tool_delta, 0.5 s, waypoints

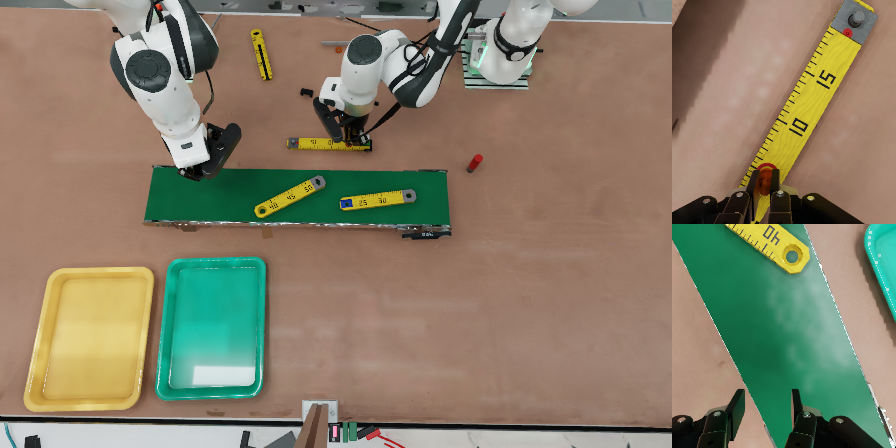R -292 874 433, 0 100 0, -44 0 -90, 43. L 50 1003 586, -5 100 -1, -48 -2 88, 13. Camera 1036, 1 95 32, 100 -1 0

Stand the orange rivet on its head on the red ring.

R500500500 L502500504500499500487
